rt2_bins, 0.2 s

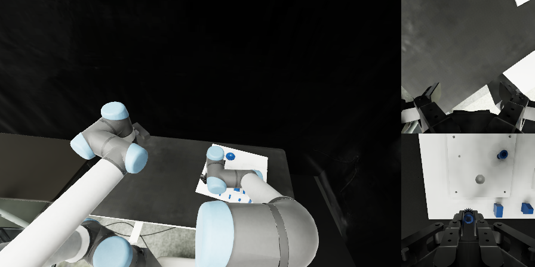R 358 -109 68, -1 0 -100, -27 -96 1, 14. L 336 247 307, 3 0 -100, -68 -74 -2, 85. Camera -127 -43 964, 70 1 -71, 3 -100 3

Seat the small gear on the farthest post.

0 128 128 130 128 128 128 254 128 128 128 128 128 128 0
